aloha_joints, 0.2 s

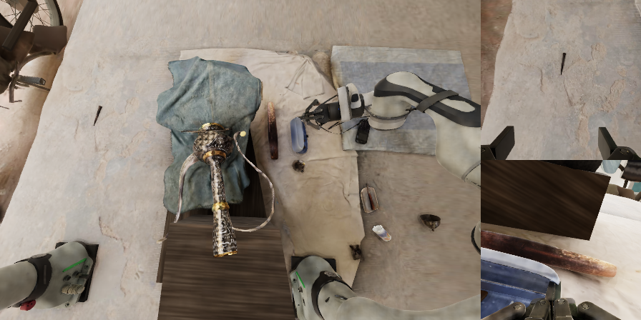R joints -52 73 47 -84 17 110 -138, 623 -421 49, -9 94 -33, 96 17 23, 2. L joints 4 -63 5 -162 1 126 7, 353 525 390, 47 0 -88, 1 -100 1, 88. Camera 298 -197 685, 20 3 -98, 5 -100 -2
[0.077, -1.107, 0.085, -2.825, 0.017, 2.197, 0.116, 1.00, -0.908, 1.277, 0.824, -1.458, 0.294, 1.916, -2.415, 0.03]

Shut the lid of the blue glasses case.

[0.077, -1.107, 0.085, -2.825, 0.017, 2.197, 0.116, 1.00, -0.870, 1.459, 0.853, -1.229, 0.310, 1.762, -2.455, 0.00]
